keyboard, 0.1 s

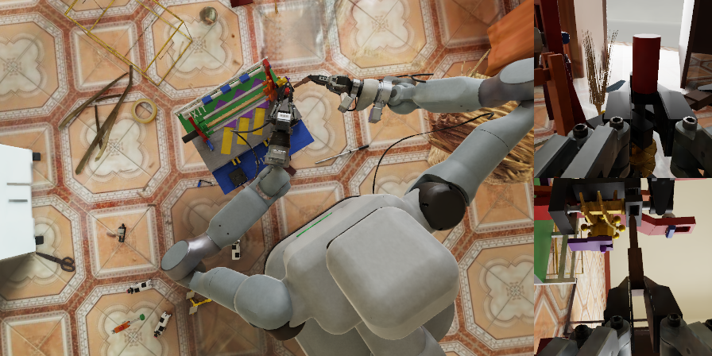R 138 1086 371, -97 1 24, -1 -100 0, 10. L 64 1061 335, 14 0 99, 99 -1 -14, 15. Camera 1533, 0 100 5, 100 0 0

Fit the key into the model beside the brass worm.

R> a1 s1 k1 x10 L> x3
